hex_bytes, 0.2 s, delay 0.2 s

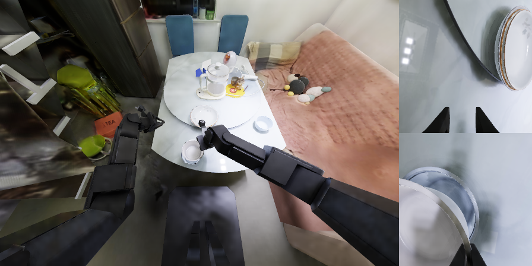R 17 547 233, -31 95 7, 88 26 40, 3. L -211 518 361, 56 68 47, 69 -70 20, 20. Base. Camera 636, 0 87 50, 100 0 0

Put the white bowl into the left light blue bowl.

80B7E68257FD7F6807FFF800800800800800800CBF800800800
